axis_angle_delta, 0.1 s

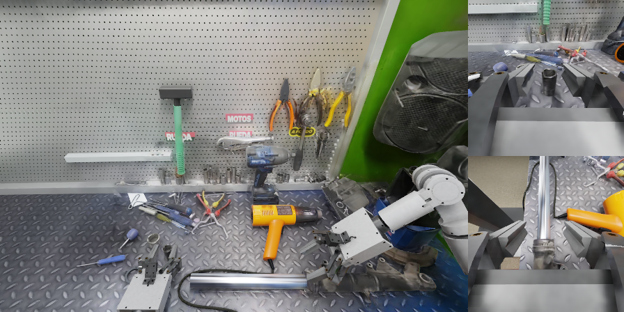R 428 -197 111, 1 62 -78, 100 0 1, 60. L 504 207 64, 96 0 -28, 0 -100 -1, 45. Base. Camera 103 -1 681, 83 0 -56, 0 -100 0

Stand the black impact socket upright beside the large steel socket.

right gripper: 6.0
left position: -0.7 -0.4 2.0; rotation: 0.32 -0.95 0.00 1.1; gripper: 4.7
base: 0.0 0.0 0.0
